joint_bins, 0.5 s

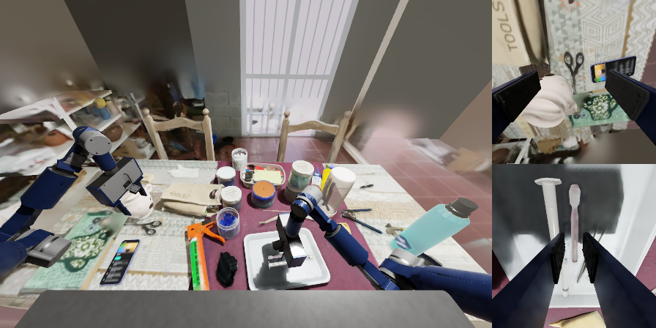R joints -65 85 50 -99 22 115 -52, 382 -155 35, 0 0 -100, 99 13 0, 22. L joints -130 -62 117 -102 -46 121 64, 508 441 197, 1 0 -100, -99 16 -1, 86. Torso joints 554. Base. Camera 115 1 719, 78 0 -63, 0 -100 1

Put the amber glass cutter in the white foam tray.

132 131 134 134 125 128 121 58 128 128 128 128 128 128 128 255 128 128 128 128
